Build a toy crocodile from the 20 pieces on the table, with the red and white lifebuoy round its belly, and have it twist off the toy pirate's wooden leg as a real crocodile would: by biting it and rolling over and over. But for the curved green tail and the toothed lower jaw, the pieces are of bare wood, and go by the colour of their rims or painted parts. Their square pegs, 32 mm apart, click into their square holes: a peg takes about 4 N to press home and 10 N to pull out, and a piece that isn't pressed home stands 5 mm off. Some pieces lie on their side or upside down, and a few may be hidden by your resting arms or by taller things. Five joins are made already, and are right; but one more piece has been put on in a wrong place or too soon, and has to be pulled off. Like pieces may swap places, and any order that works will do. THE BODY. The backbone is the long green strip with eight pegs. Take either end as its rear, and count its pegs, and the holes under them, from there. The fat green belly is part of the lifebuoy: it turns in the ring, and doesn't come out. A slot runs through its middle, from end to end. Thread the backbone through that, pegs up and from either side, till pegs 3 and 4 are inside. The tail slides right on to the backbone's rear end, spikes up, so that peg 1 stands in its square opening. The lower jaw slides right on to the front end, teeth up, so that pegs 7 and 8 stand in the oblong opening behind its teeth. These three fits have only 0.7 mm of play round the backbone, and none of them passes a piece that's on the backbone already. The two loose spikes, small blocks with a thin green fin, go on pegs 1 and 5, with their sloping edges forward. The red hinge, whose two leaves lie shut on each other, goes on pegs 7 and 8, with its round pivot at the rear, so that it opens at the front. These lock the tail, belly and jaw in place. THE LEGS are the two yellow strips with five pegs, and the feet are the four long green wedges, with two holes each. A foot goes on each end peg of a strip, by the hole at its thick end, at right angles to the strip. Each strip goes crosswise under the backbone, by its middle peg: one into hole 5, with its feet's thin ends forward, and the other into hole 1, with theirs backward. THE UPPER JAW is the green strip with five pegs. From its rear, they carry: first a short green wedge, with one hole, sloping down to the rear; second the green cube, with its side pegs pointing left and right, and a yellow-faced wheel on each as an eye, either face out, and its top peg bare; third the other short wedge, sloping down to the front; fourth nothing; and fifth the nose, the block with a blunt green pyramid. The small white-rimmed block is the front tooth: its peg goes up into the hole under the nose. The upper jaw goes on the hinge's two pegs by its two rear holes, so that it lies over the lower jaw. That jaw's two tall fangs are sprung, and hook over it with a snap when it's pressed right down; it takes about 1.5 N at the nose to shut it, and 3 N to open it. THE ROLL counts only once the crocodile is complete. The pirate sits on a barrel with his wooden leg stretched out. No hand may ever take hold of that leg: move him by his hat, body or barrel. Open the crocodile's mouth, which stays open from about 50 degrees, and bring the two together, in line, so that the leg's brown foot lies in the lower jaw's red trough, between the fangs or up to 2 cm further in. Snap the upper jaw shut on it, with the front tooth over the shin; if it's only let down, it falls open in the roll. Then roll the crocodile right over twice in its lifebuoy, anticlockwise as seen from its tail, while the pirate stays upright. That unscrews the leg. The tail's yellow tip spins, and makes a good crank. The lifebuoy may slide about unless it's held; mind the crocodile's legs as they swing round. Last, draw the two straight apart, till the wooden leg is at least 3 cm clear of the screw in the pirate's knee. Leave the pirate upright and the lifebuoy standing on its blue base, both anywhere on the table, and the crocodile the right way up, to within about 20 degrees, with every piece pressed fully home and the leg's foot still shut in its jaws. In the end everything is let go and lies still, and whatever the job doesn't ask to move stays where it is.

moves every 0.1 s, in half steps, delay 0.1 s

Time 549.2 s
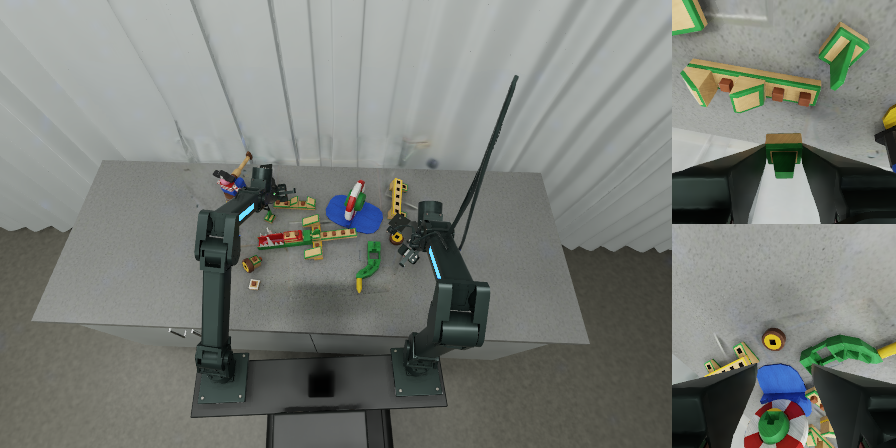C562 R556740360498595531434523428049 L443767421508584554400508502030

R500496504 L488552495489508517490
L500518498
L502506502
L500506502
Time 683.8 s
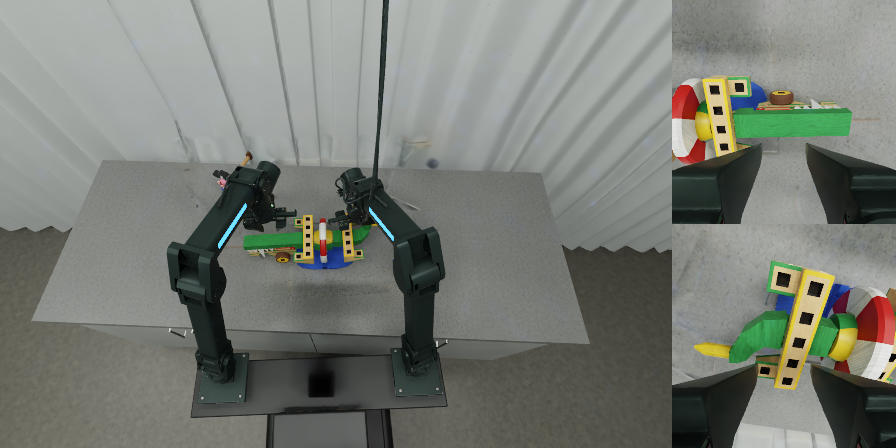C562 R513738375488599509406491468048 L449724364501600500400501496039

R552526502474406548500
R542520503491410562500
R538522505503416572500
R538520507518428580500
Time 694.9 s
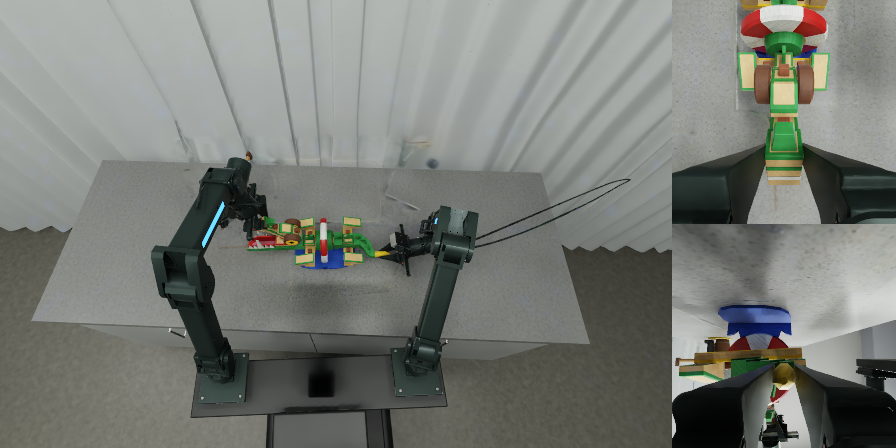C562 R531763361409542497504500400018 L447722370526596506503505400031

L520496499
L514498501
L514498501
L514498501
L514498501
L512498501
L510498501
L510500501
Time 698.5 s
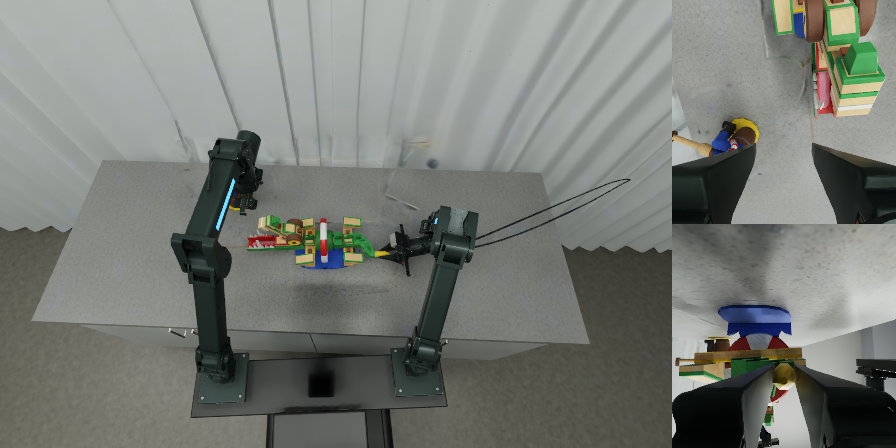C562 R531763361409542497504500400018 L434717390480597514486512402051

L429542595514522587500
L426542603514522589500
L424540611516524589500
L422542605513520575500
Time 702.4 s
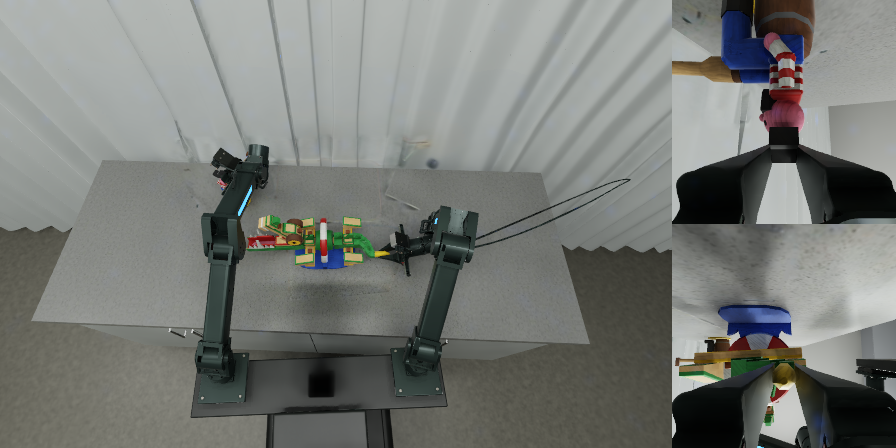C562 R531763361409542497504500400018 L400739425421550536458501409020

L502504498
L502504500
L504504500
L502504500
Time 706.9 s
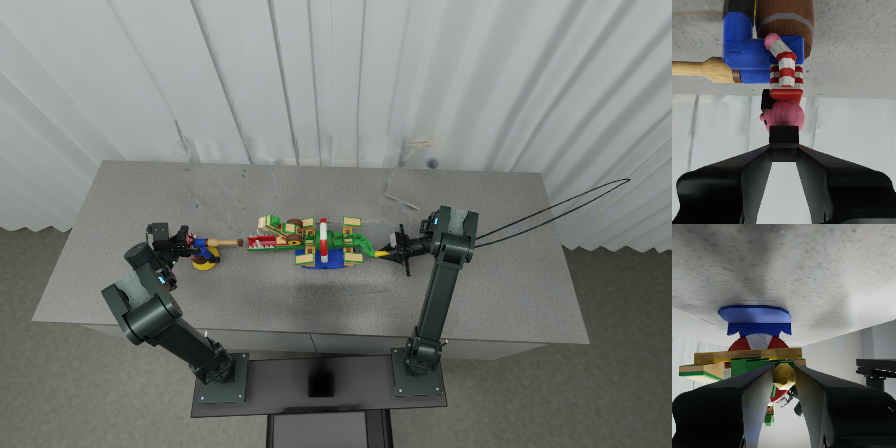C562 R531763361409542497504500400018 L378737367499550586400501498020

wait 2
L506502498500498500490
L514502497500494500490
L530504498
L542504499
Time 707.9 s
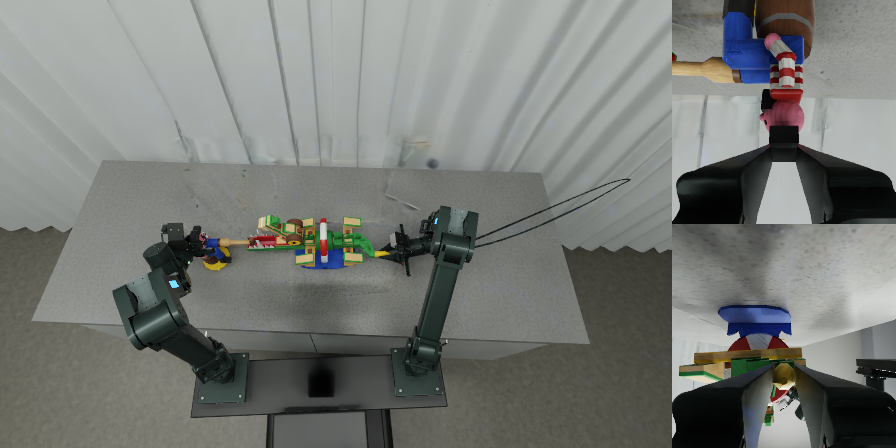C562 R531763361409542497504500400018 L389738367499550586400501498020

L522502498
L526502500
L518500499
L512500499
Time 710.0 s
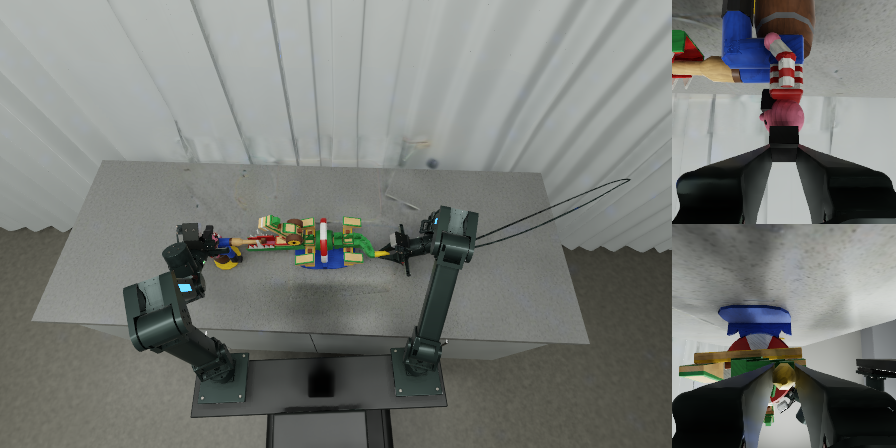C562 R531763361409542497504500400018 L397739368497549587400500496020

L500506496
L500506496
L500506496
L500506496
L500506496
L500504498
L500504498
L500504498
L500504498
L500504498
L500504498
L500504498
L500504498
L500504498500500498524
L500502498500500498524
L500498500500500500519
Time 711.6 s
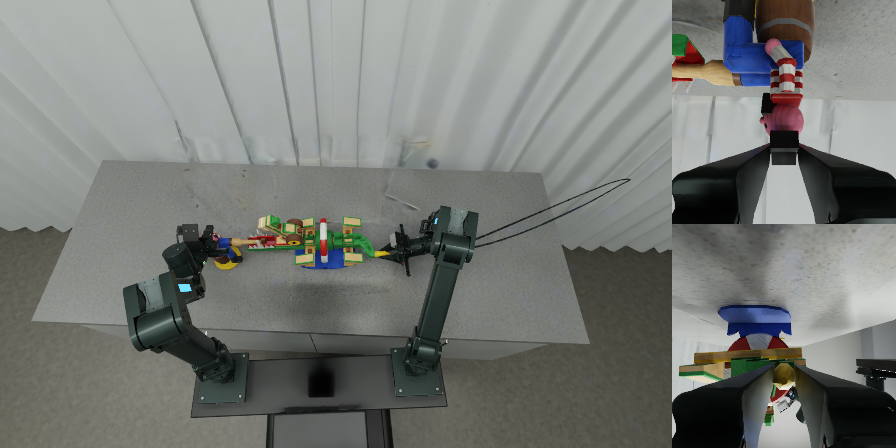C562 R531763361409542497504500400018 L397741366497552585400502495040

L499484510506502502500
L499486510506502502500
L499488508
L502492506
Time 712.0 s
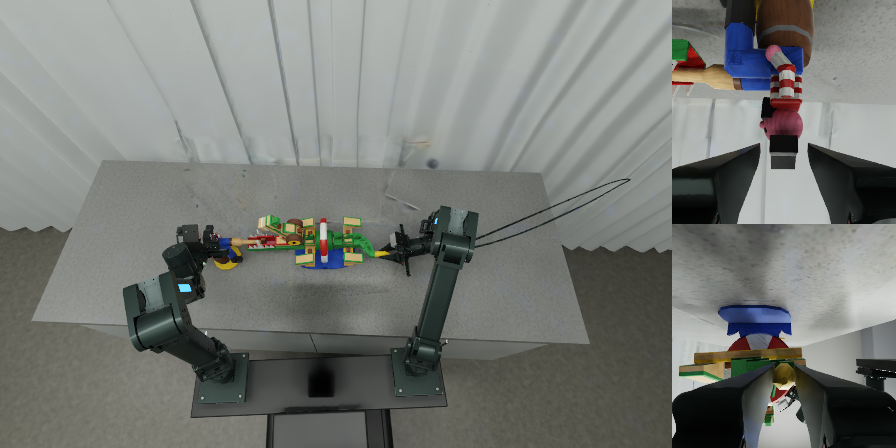C562 R531763361409542497504500400018 L397740367496551586400501495043

L502496504
L502498502
L503492488
L502484474
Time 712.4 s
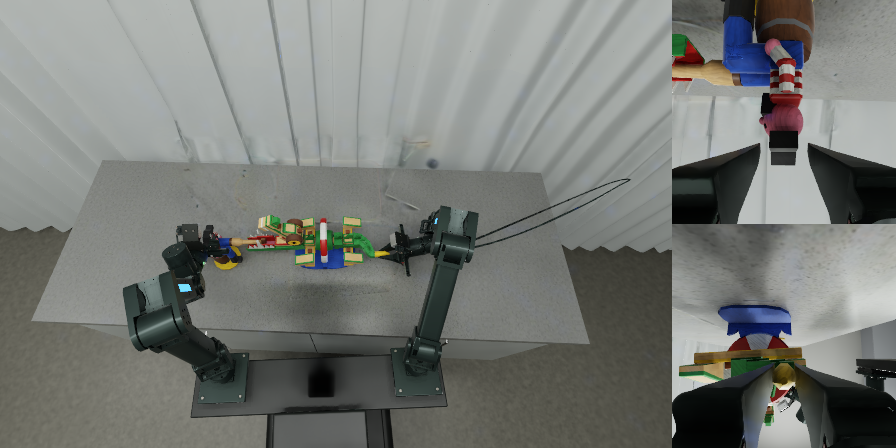C562 R531763361409542497504500400018 L397739367497550587400501496043

L508474450496506504500
L515470437489512507500
L548462451477532518500
L576462471464548527500
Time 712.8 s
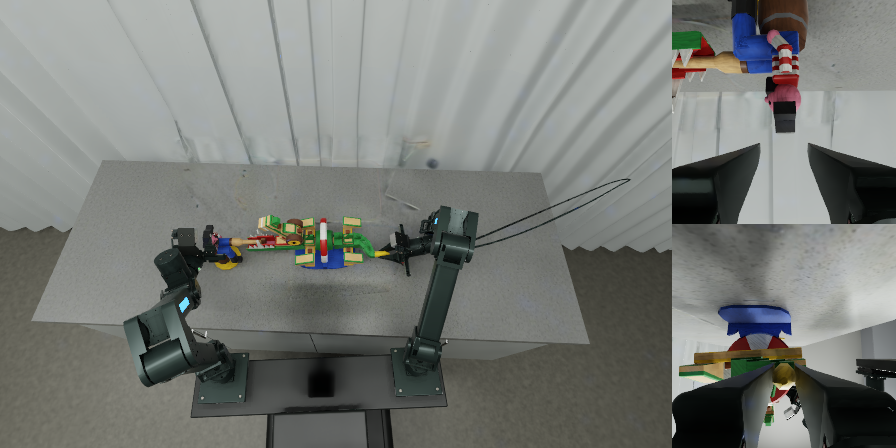C562 R531763361409542497504500400018 L400730359500552586400494504043

L595462491453564539505
L596468497449572544505
L590476497444574550505
L584478498446576552500
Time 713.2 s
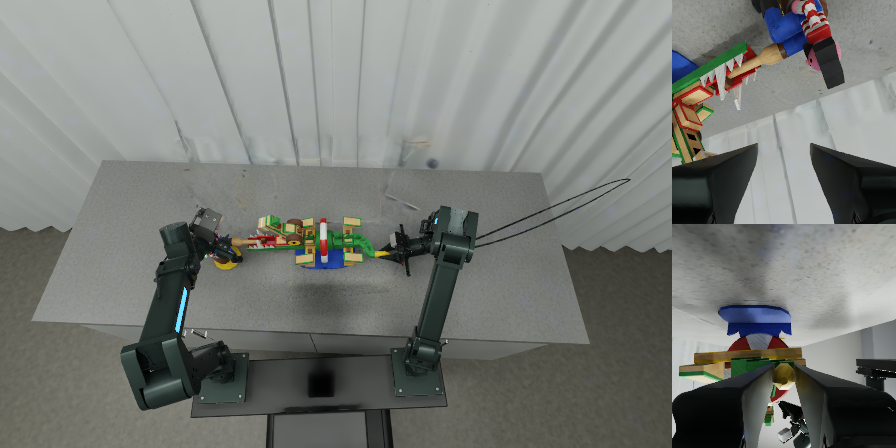C562 R531763361409542497504500400018 L418719362518574565416476549048

L582478500446576552500
L580476500446576552500
L584472500446576552500
L586470500446574552500
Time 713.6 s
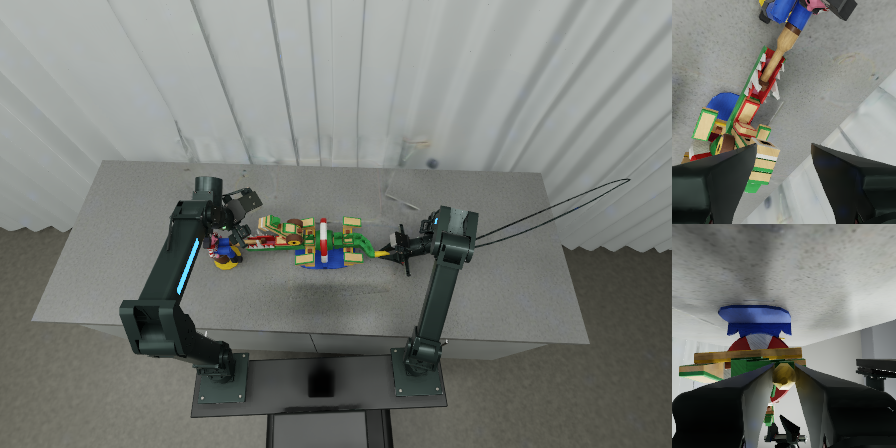C562 R531763361409542497504500400018 L435712367514594531459477588050

L582480500453564545500
L576490498459552539500
L537514491472530524500
L505536484483512513500
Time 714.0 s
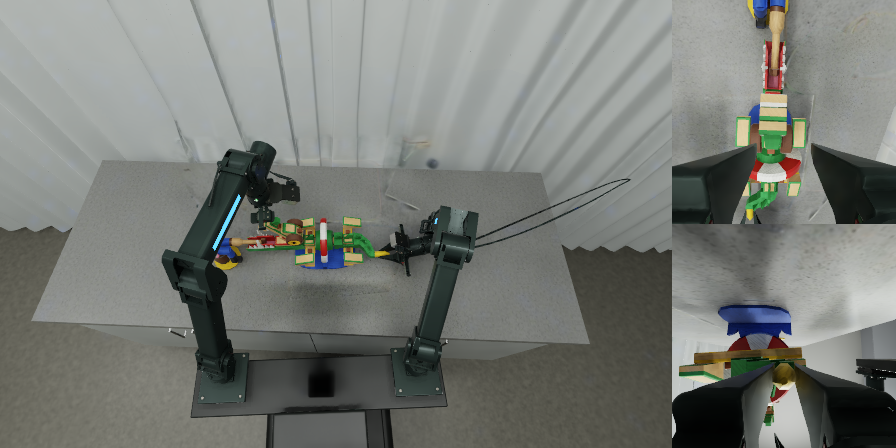C562 R531763361409542497504500400018 L451709371499600509496491600050

L485526487491502507500
L492512493
L496502494
L497502490
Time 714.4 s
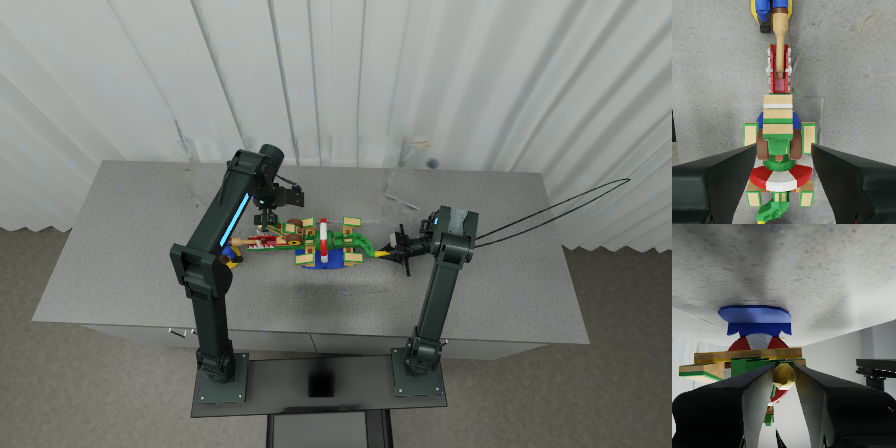C562 R531763361409542497504500400018 L450712371497600507497493600050

L495504490
L497502492
L498500496
L498500496
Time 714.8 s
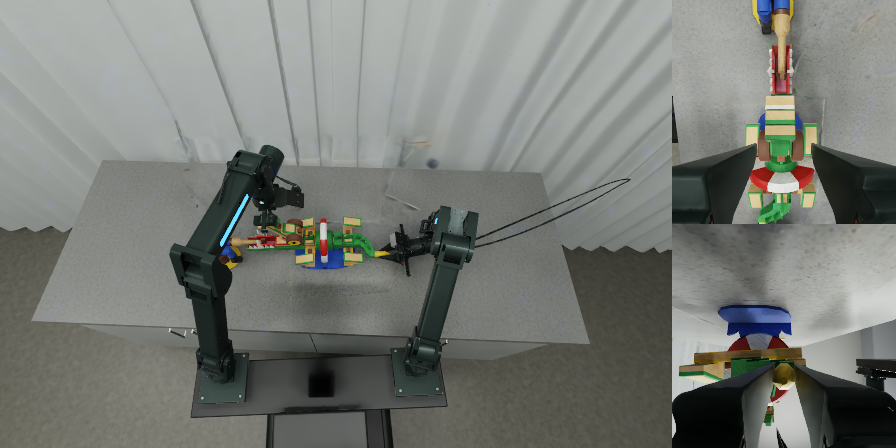C562 R531763361409542497504500400018 L449712370496600506497494600050

hold
hold
hold
L500512500
L498524502
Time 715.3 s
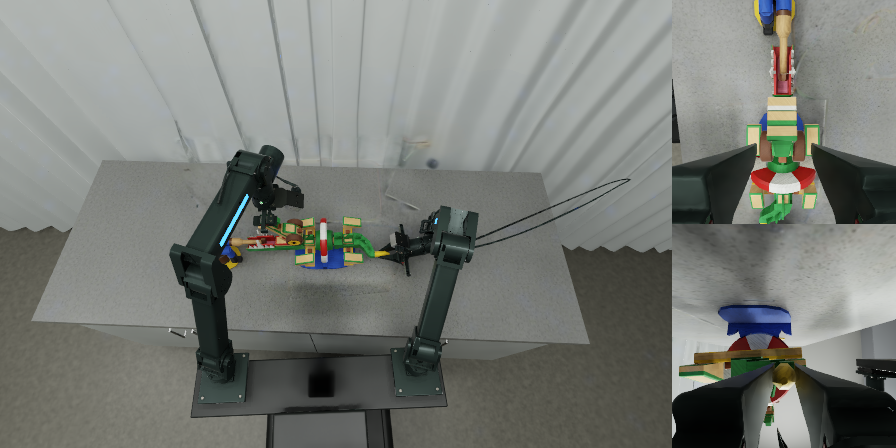C562 R531763361409542497504500400018 L449712369496600505497495600050

L498536504
L499540508
L499534508
L499528508
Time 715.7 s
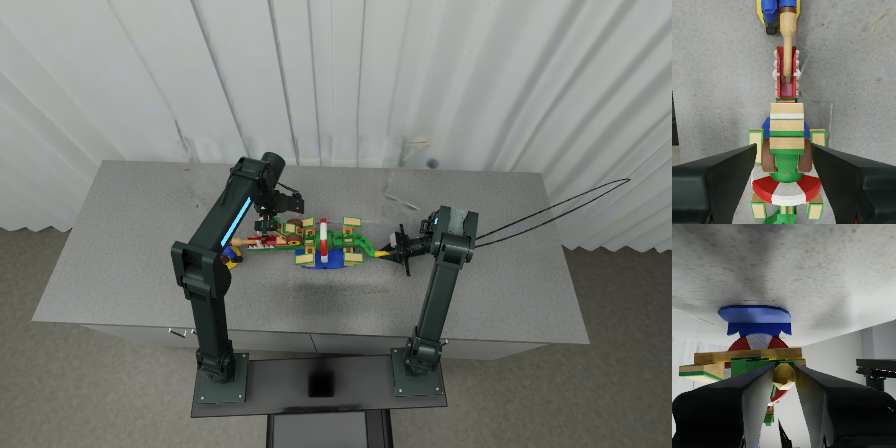C562 R531763361409542497504500400018 L449720369495600504498496600050

L499516508
L500508506
L500504504500500498475
L498502502500500498475
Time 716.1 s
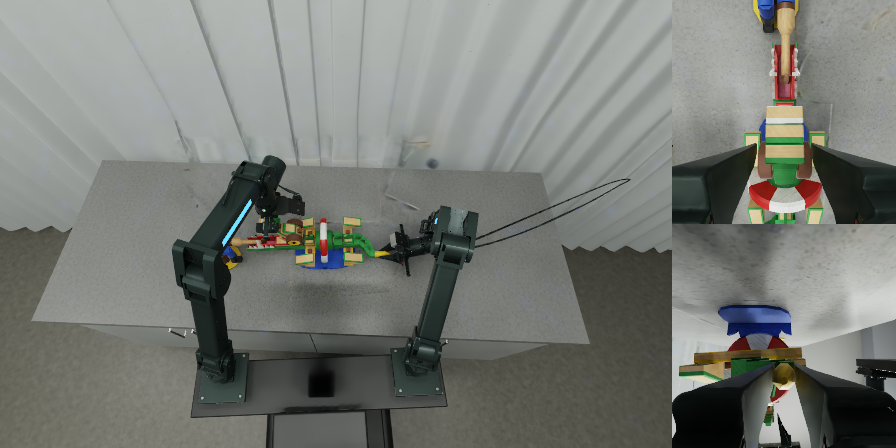C562 R531763361409542497504500400018 L449722369496600504498496600040

L500500502500500498485
L500500504500500498494
L500500502500500498494
L502500502500500498494
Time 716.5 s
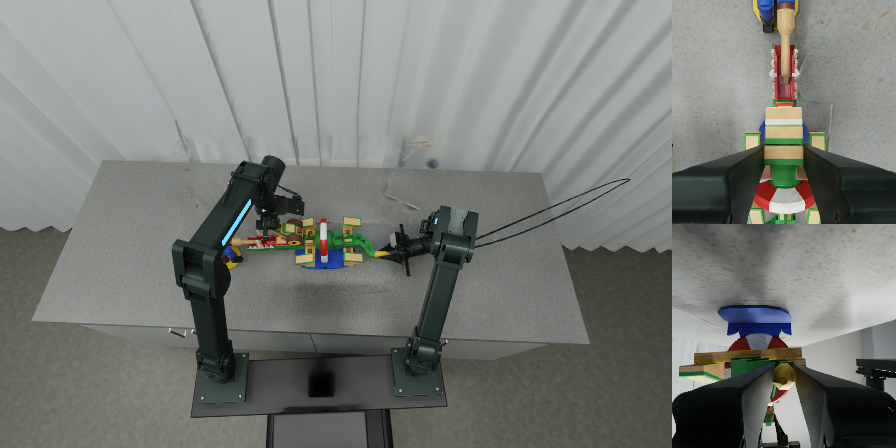C562 R531763361409542497504500400018 L448722370496600504498496600031

L490504503500500494504
L478510502501500488500
L456522501502500476500
L440534502502502470500
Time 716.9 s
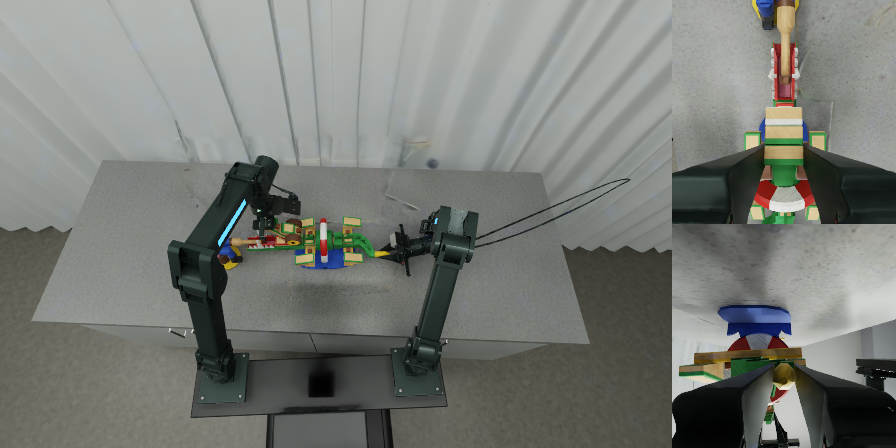C562 R531763361409542497504500400018 L446723370503600505498496600031

L454526503501502480500
L456534503501502482500
L450542502502502476500
L460536501499502482500
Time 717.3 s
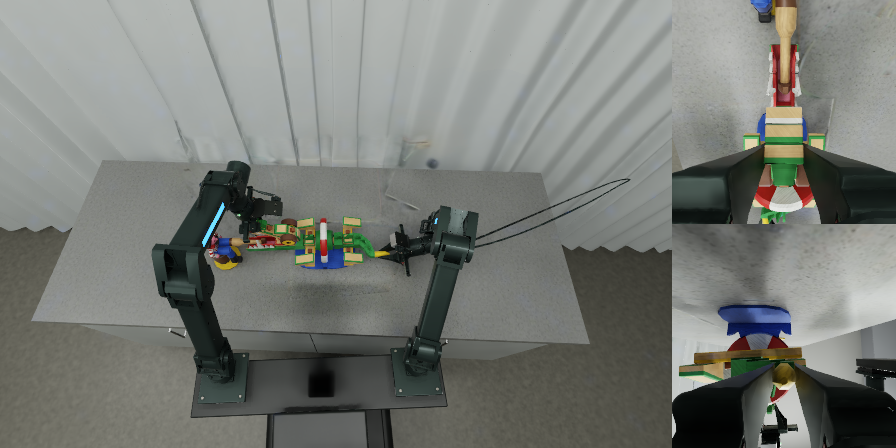C562 R531763361409542497504500400018 L437729370525597506497495600031

L464542503501504482500
L460552503502504478500
L468542502501502482500
L478532502501502490500
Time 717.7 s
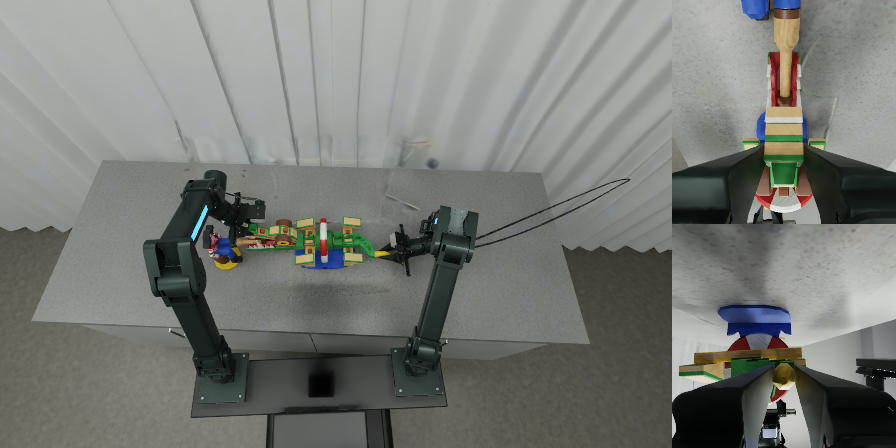C562 R531763361409542497504500400018 L432736370538592505497495600031

L484526503501502492500
L480534501501502486500
L480538501501502488500
L482536501501502490500
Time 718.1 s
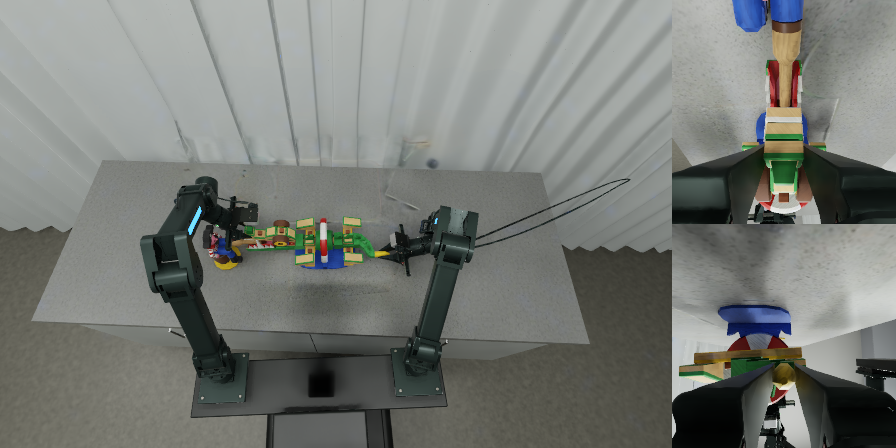C562 R531763361409542497504500400018 L429741370548588506497495600031

L484536501499502490500
L488526501
L490520499
L492514499500500502500
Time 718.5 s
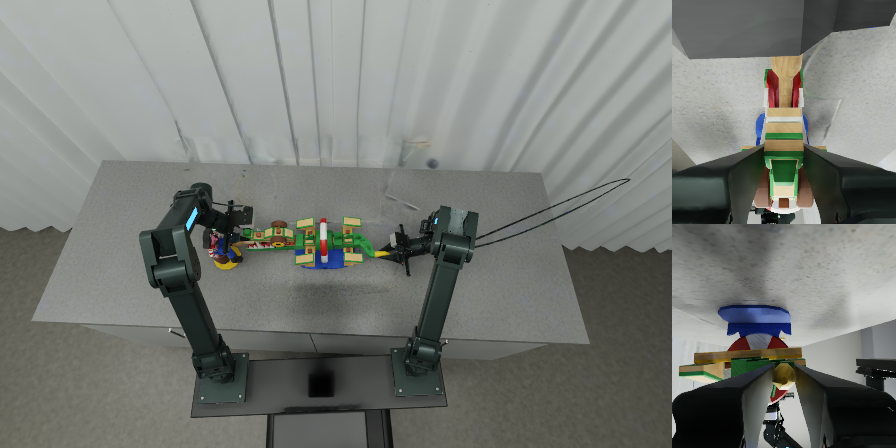C562 R531763361409542497504500400018 L428745370553585505498495600031

L492518499500500500500
L490522499
L490524497498500500500
L490522497
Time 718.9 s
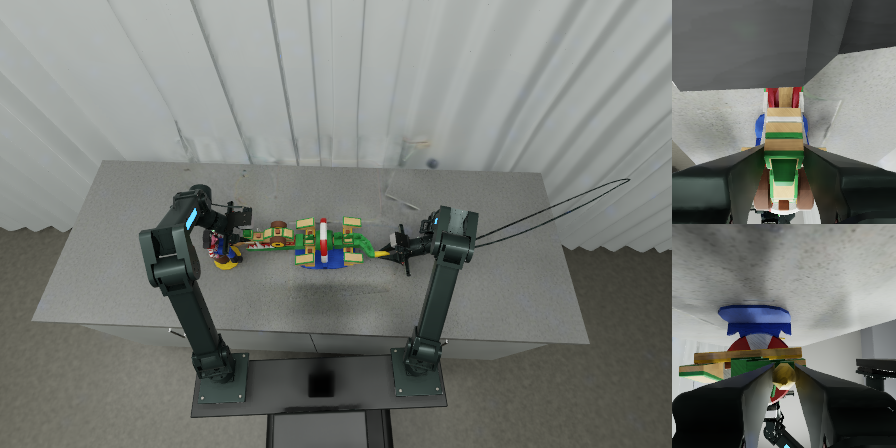C562 R531763361409542497504500400018 L427747371555583505498495600031

L490522495
L488522495
L490518495
L490514495498500506500
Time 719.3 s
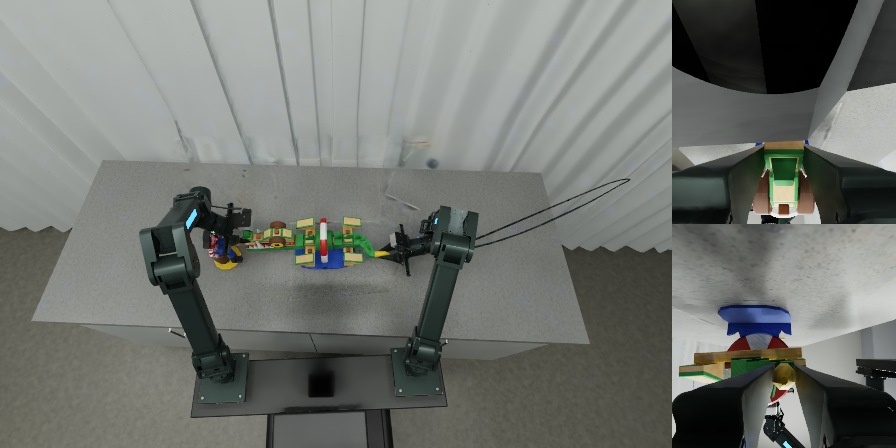C562 R531763361409542497504500400018 L427749371556583506498495600031

L490514495496500506500
L490514495496500506500
L490514495498500506500
L490514495498500506500
L492512495
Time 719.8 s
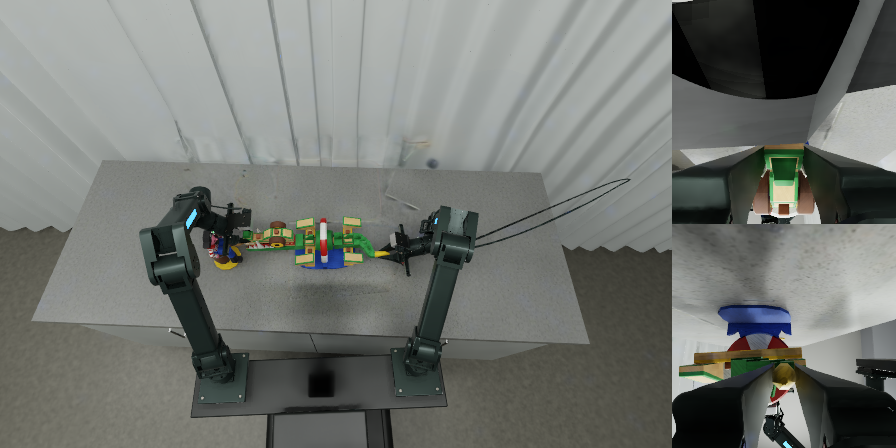C562 R531763361409542497504500400018 L427749371556583506498495600031

L492512495498500506500
L492512495498500506500
L494504498498500502500
L498498500500500500500
L498498500500500500521
L496500502500500502521
L498498500500500500514
hold
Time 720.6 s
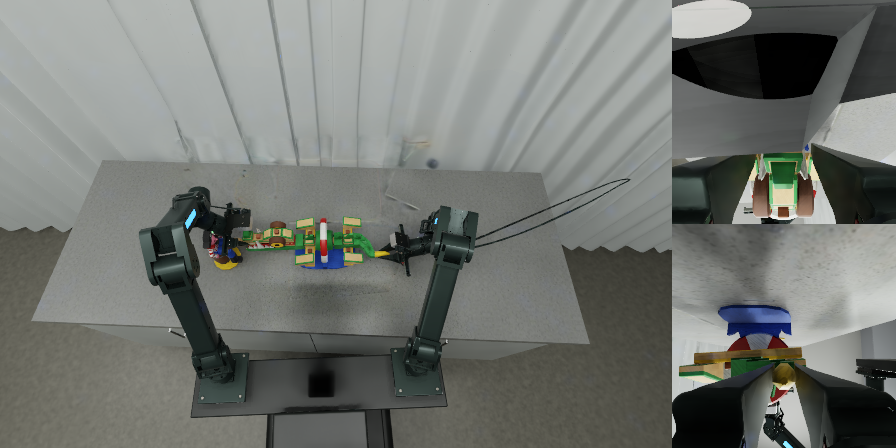C562 R531763361409542497504500400018 L426749371555583506498494600051

L504498498
L504498498
L504498498
L504498498
L504498498
L496486498
L488476497
L480450497500506502500
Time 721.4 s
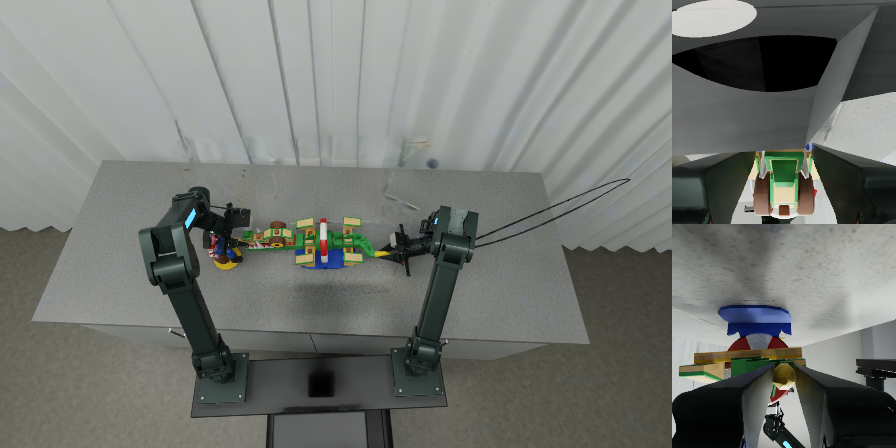C562 R531763361409542497504500400018 L426748371556583505498495600051

L476430496504512506500
L527432494507532515500
L573448493510550523500
L613466494514572529500
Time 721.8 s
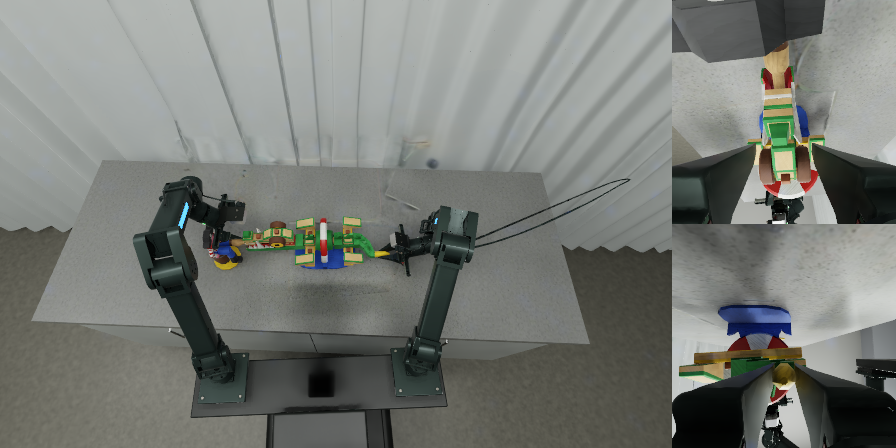C562 R531763361409542497504500400018 L429736371551586501515490598051

L615474496518580533500
L604482500521584536500
L600488499522586534500
L598492501522588534495
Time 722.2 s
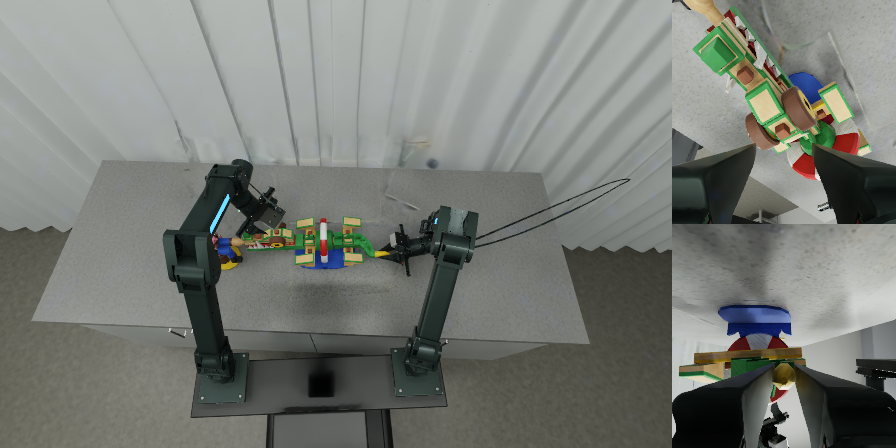C562 R531763361409542497504500400018 L453731372531595491565486574051

L600492501524588534495
L604494502524586532500
L608494504522582530500
L598506505518566525500
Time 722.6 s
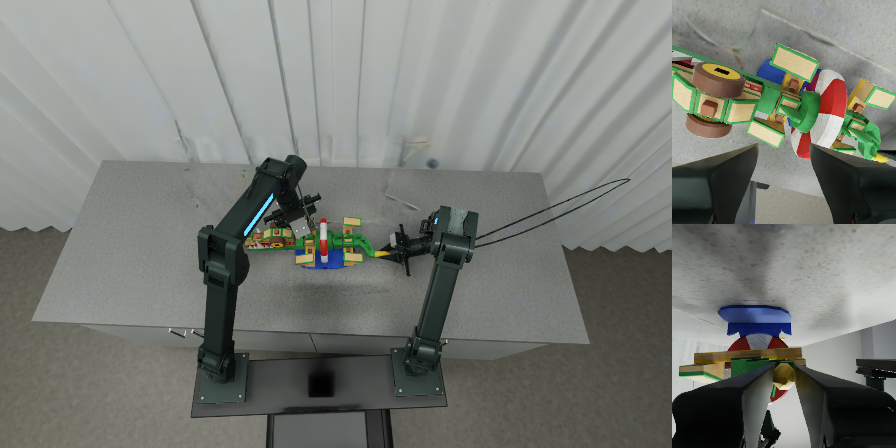C562 R531763361409542497504500400018 L475729373510599496596491526047

L586520504514554523500
L544532503507530517500
L510536503503512510500
L487522507502500506500
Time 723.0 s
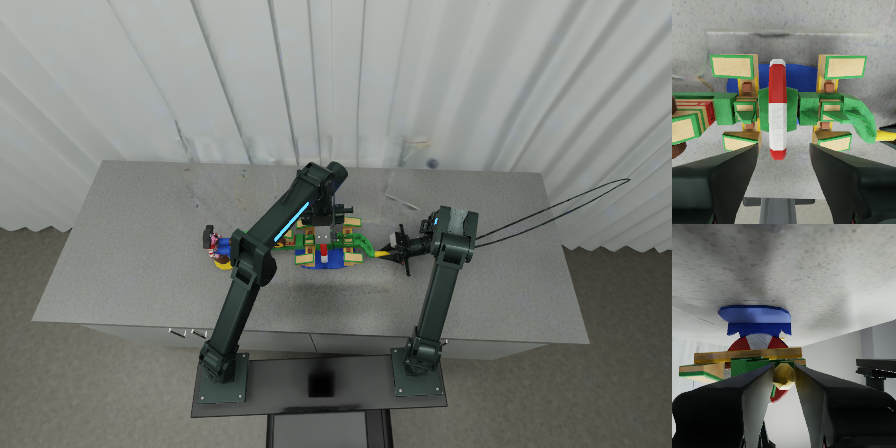C562 R531763361409542497504500400018 L488733372502600499600498503047

L491510509
L495500508
L496500506
L494502504
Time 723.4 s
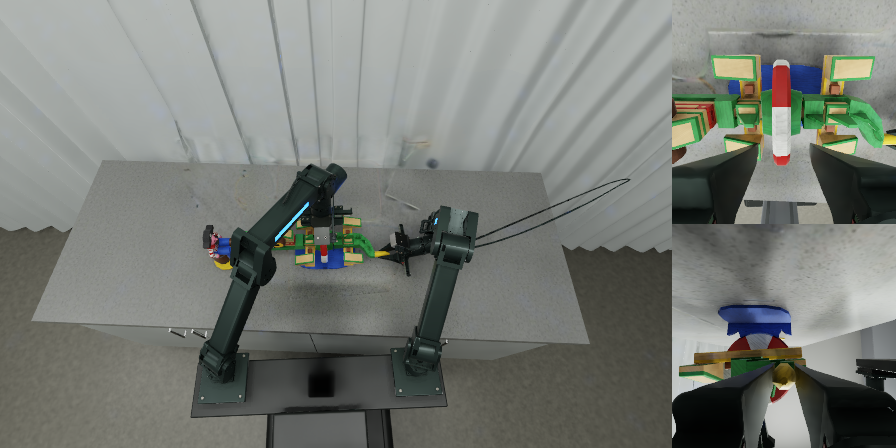C562 R531763361409542497504500400018 L487734373501600499600499503047

L494504504
L496502504
hold
hold
